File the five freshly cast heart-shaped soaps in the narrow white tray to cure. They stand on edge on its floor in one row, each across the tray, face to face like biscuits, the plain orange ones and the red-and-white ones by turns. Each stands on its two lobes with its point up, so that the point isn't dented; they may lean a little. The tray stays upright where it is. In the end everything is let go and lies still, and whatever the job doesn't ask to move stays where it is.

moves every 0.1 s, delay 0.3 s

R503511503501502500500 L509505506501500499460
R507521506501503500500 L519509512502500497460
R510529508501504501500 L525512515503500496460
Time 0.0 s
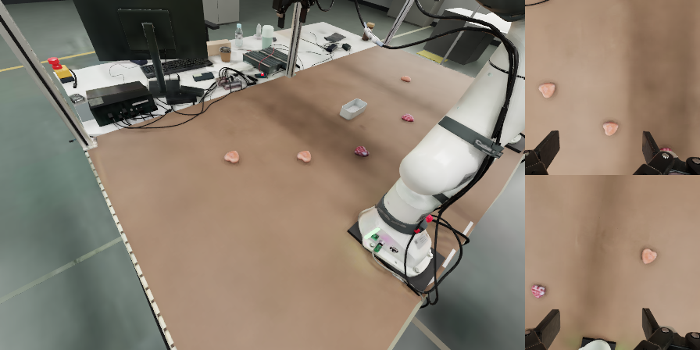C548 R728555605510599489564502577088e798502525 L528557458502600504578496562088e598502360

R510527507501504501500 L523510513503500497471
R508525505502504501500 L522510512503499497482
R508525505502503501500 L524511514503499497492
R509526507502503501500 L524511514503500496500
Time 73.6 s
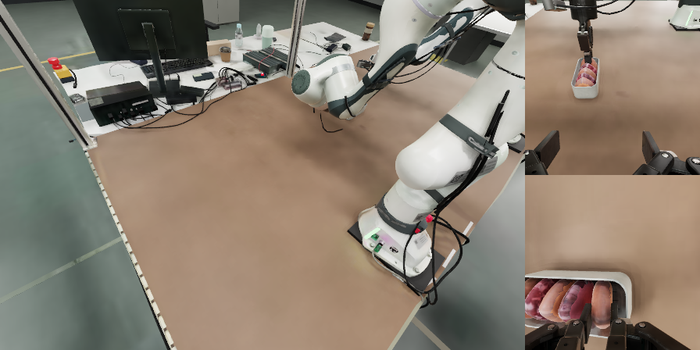C548 R644653524482597483573525563024e758528533 L593626458565555553563500423087e600501359

R501493500488499515500
R500494497488500513500
R492495489492500508515
R491496489496500504515
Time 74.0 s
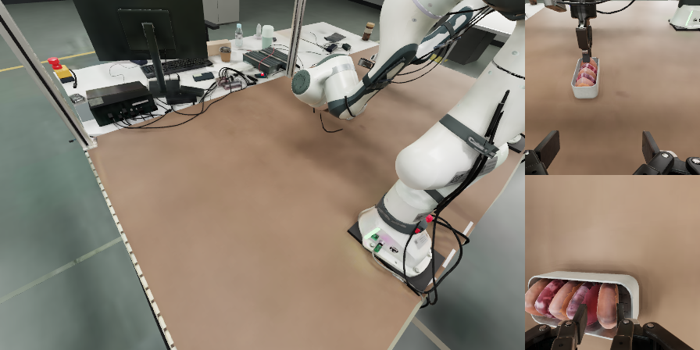C548 R643651525472593476570537561031e760528538 L593626458565555553563500423087e600501359

R490495491499500501518
R490496492500500501509
R494498495500500500506
R495498496
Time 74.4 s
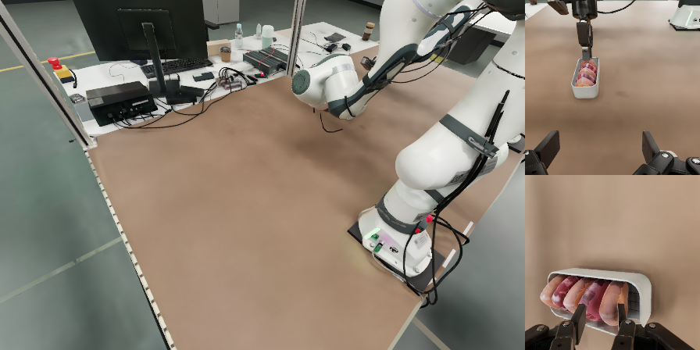C548 R641649522463587467565550557040e763530545 L593626458565555553563500423087e600501359

R496492498
R497488498
R499480498
R500476498
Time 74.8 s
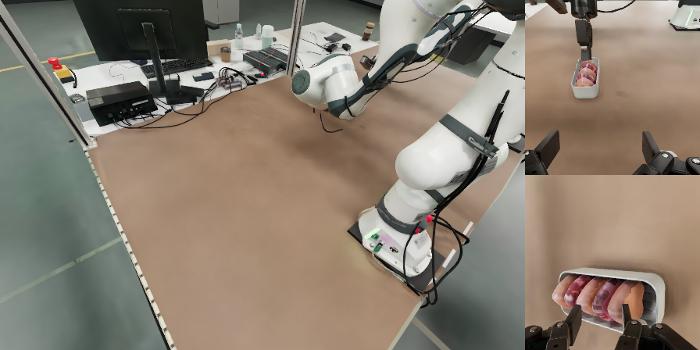C548 R638647520462586467565550557048e762530543 L593626458565555553563500423087e600501359

R501467500500500500540
R502461500500500499540
R503462499499500499537
R502467499499500499528
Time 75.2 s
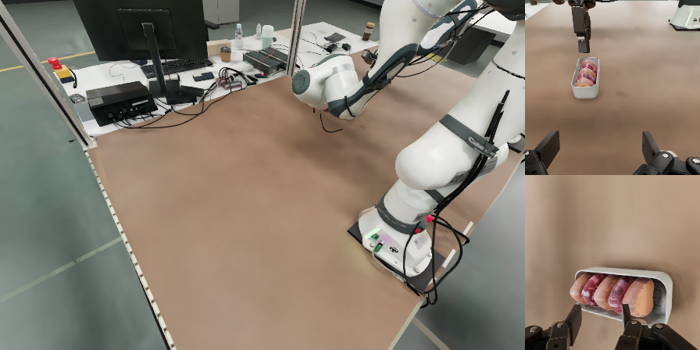C548 R637639519462587467565550557049e765526541 L593626458565555553563500423087e600501359

R501485500499500500519
R501496500500500500511
R500502499
hold
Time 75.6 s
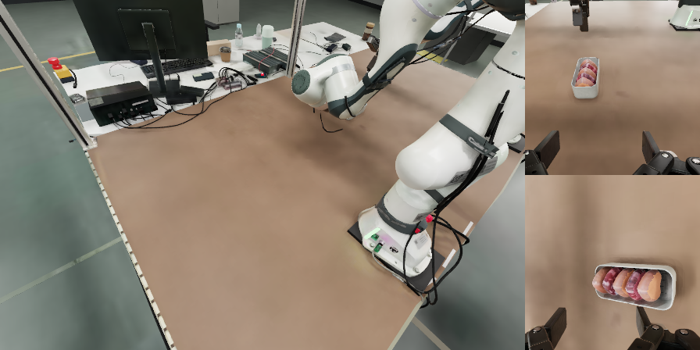C548 R638625519463587467565550557082e770520538 L593626458565555553563500423087e600501359

hold
hold
hold
hold
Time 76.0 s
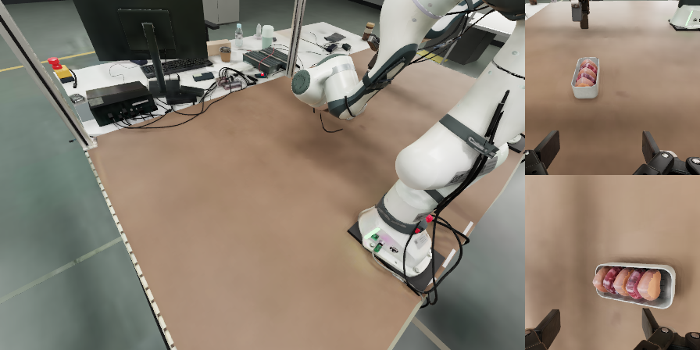C548 R638624519463587467565550557088e770519537 L593626458565555553563500423087e600501359

hold
hold
hold
hold
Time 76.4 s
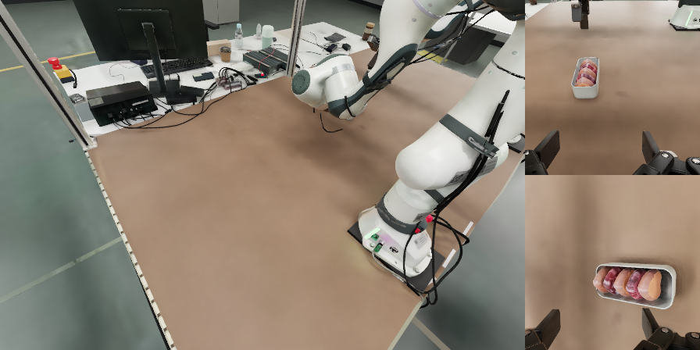C548 R638624519463587467565550557088e770519537 L593626458565555553563500423087e600501359

hold
hold
hold
hold
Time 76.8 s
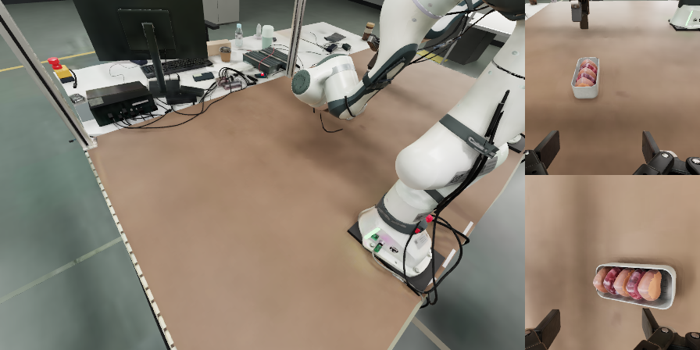C548 R638624519463587467565550557088e770519537 L593626458565555553563500423087e600501359

done
